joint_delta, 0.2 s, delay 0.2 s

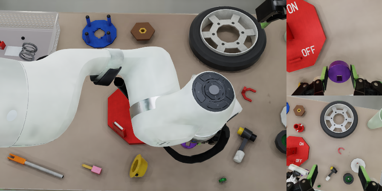R joints 8 -34 8 -132 2 118 7, 443 -279 339, 36 5 -93, 15 -99 0, 82. L joints -27 15 -37 -118 23 132 -65, 290 -112 65, 16 0 -99, -20 -98 -3, 46. Camera -13 -8 861, 47 2 -88, 2 -100 -1

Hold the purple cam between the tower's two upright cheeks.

L523439511477583538693460
